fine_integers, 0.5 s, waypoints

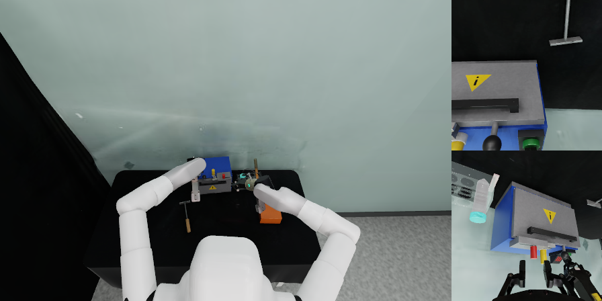R 571 -42 239, 54 45 -71, -63 77 1, 26. L 664 181 193, 52 8 -85, -16 99 -1, 0. Camera -103 12 1194, 69 0 -73, 3 -100 2
57067,-4243,23946,-8018,22467,3379,2591,66378,18087,19323,-2109,25781,514,0

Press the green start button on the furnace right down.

57084,-4259,23942,-8012,22464,3354,2530,66458,18065,18620,-2078,25786,533,0
